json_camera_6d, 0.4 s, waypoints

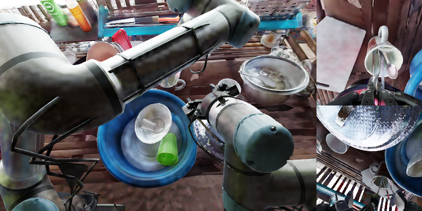R 126 -33 566, -9 -29 95, -85 52 8, 74. L 34 -181 739, -43 47 77, 6 87 -50, 7. Camera 768, -3 -46 -89
{"right": {"position": [0.126, -0.033, 0.566], "rotation": [0.522, 0.800, 0.295, -0.848, 0.523, 0.081], "gripper": 0.074}, "left": {"position": [0.034, -0.181, 0.739], "rotation": [0.899, 0.172, 0.403, 0.057, 0.867, -0.495], "gripper": 0.007}}

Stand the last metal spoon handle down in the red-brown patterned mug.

{"right": {"position": [0.126, -0.033, 0.566], "rotation": [0.523, 0.799, 0.296, -0.848, 0.524, 0.081], "gripper": 0.075}, "left": {"position": [0.034, -0.165, 0.769], "rotation": [0.899, 0.173, 0.402, 0.055, 0.866, -0.497], "gripper": 0.000}}
